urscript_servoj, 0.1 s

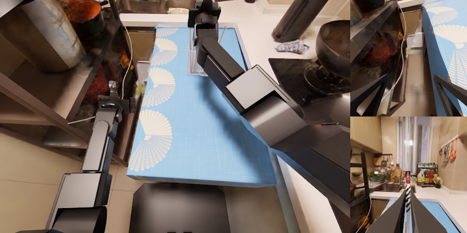R joints -49 1 38 -58 -23 -30 -7, 823 -69 324, 95 2 30, 2 -100 1, 9. L joints 6 -8 0 86 0 0 -33, 609 272 26, 85 9 -52, 1 -99 -14, 99. Torso joints 53. Base. Camera 218 26 540, 50 0 -86, 0 -100 0
servoj([-0.8521, 0.0216, 0.6705, -1.0108, -0.4068, -0.5220, -0.1280]) # right
rq_move(232) # right
servoj([0.0991, -0.1478, 0.0054, 1.4929, 0.0056, -0.0072, -0.5771]) # left
rq_move(2) # left
set_torso([0.053])
set_base([0.000, 0.000, 0.0000])

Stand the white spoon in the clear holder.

servoj([-0.8224, 0.0144, 0.6672, -0.9771, -0.4167, -0.5083, -0.1866]) # right
rq_move(255) # right
set_base([0.000, 0.000, 0.0003])
